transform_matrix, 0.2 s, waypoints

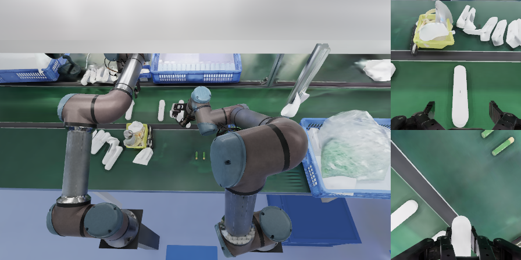R 514 39 97, 21 27 -94, -79 62 0, 31. L 710 399 68, -53 0 -85, 0 100 0, 88. Camera -127 -37 1010, 54 2 -84, 2 -100 -1
right matrix: -0.578 -0.788 0.212 0.514 -0.740 0.616 0.271 0.039 -0.345 0.000 -0.939 0.097; gripper: 0.031
left matrix: -0.846 -0.001 -0.533 0.710 0.000 1.000 -0.002 0.399 0.533 -0.002 -0.846 0.068; gripper: 0.088

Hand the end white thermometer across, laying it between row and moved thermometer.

right matrix: -0.578 -0.789 0.207 0.514 -0.742 0.614 0.268 0.039 -0.339 0.001 -0.941 0.097; gripper: 0.000
left matrix: -0.846 -0.001 -0.534 0.710 0.000 1.000 -0.002 0.398 0.534 -0.001 -0.846 0.068; gripper: 0.087
